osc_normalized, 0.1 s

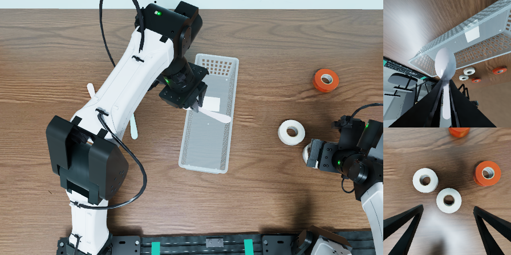R 239 -328 89, 47 -7 -88, -16 -99 0, 92. L 326 12 183, -21 -34 -92, 80 -59 4, 13. Camera 54 25 792, 34 0 -94, 0 -100 0

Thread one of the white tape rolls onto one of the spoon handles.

[0.014, -0.007, -0.059, -0.005, -0.013, 0.000, -1.00, 0.000, 0.000, 0.000, 0.000, 0.000, 0.000, 1.00]
